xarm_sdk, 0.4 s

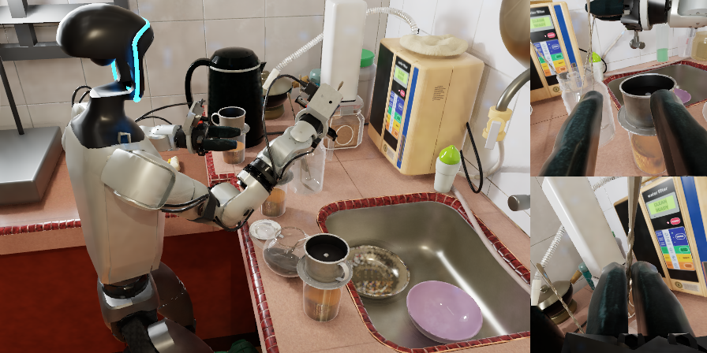R 467 -3 351, 87 48 11, 48 -77 -42, 3. L 277 95 272, 79 -61 7, -60 -79 -15, 34. Camera -119 -733 738, 42 74 -53, 87 -50 0
right.set_servo_cartesian([466.8, -2.9, 351.4, -75.1, -64.3, -74.5])
right.set_gripper_position(39)
left.set_servo_cartesian([277.1, 95.2, 271.5, -66.3, -80.4, -151.2])
left.set_gripper_position(392)

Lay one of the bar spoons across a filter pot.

right.set_servo_cartesian([415.1, 2.2, 414.9, -38.1, -66.7, -112.0])
right.set_gripper_position(0)
left.set_servo_cartesian([277.2, 95.1, 271.4, -66.7, -80.3, -150.8])
left.set_gripper_position(402)
